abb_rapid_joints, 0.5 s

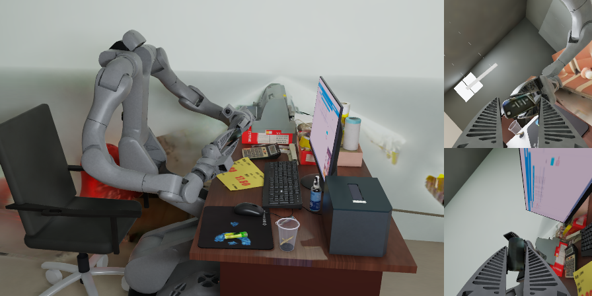R joints -104 -29 13 -99 83 -58 57, 403 -103 250, 42 84 34, 38 18 -91, 35. L joints 61 40 44 -83 -25 -53 -54, 402 -83 257, -8 -99 7, -72 0 -69, 78. Camera 548 -1760 810, -11 93 -34, 99 11 0
T_ROB_R: MoveAbsJ [-104.1,-28.7,13.1,-99.3,83.0,-58.4,56.7], vmax, fine, tool0;
T_ROB_R: g_MoveTo 34.9;
T_ROB_L: MoveAbsJ [60.6,40.3,44.4,-82.7,-25.0,-53.2,-53.5], vmax, fine, tool0;
T_ROB_L: g_MoveTo 77.8;

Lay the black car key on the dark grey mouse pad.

T_ROB_R: g_MoveTo 30.6;
T_ROB_L: MoveAbsJ [60.7,42.6,44.3,-80.7,-29.1,-56.2,-56.7], vmax, fine, tool0;
T_ROB_L: g_MoveTo 80.3;
